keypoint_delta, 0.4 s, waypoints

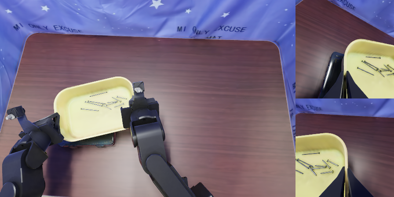R -60 600 199, -26 61 75, 97 14 21, 4. L -297 598 144, 5 61 79, 92 -34 20, 5. Camera 723, -3 95 31, 100 4 0

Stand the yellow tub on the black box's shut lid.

R465504492492502494482500494 L469501469482502501492498501
